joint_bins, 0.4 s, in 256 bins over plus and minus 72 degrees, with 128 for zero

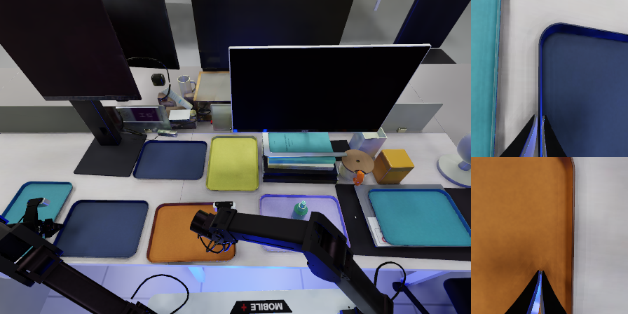R joints 63 131 103 -53 19 63, 256 95 15, 32 -2 -95, -2 -100 1, 0. L joints 63 144 126 -71 37 63, 311 691 21, 48 -27 -83, -6 -96 28, 6. Camera -46 55 826, 62 0 -78, -3 -100 -2

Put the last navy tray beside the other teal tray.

128 128 128 128 128 128 0 128 129 129 126 128 128 55
